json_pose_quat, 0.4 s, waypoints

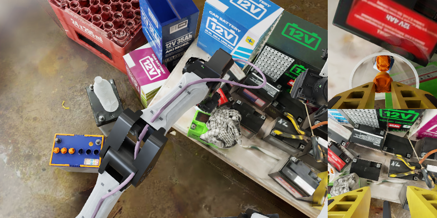R 301 -351 324, 37 -17 -92, -42 -91 0, 38. L 383 -141 101, 15 -15 -98, -68 -74 1, 17. Camera 69 0 892, 35 -2 -94, -6 -100 0
{"right": {"position": [0.301, -0.351, 0.324], "rotation": [0.042, 0.955, -0.213, 0.201], "gripper": 0.038}, "left": {"position": [0.383, -0.141, 0.101], "rotation": [0.045, 0.927, -0.360, 0.098], "gripper": 0.017}}

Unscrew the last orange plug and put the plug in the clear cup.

{"right": {"gripper": 0.037}, "left": {"position": [0.384, -0.141, 0.095], "rotation": [0.040, 0.926, -0.361, 0.102], "gripper": 0.010}}
